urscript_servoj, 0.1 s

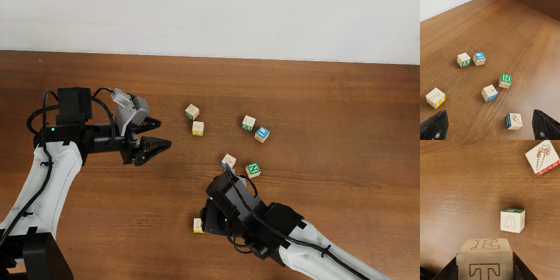R joints 49 80 54 -31 -6 54, 217 30 141, 26 46 -85, 0 -88 -47, 31. L joints 7 94 68 -37 62 43, 370 146 224, 33 -85 -41, -85 -46 27, 68. Camera 37 26 906, 43 1 -90, 5 -100 1
servoj([0.8493, 1.3989, 0.9343, -0.5372, -0.0971, 0.9468]) # right
rq_move(175) # right
servoj([0.1160, 1.6373, 1.1894, -0.6510, 1.0773, 0.7450]) # left
rq_move(82) # left

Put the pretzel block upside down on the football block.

servoj([1.0083, 1.5117, 1.0240, -0.6381, 0.1794, 1.0389]) # right
rq_move(209) # right
servoj([0.1199, 1.6373, 1.1962, -0.6613, 1.0816, 0.7542]) # left
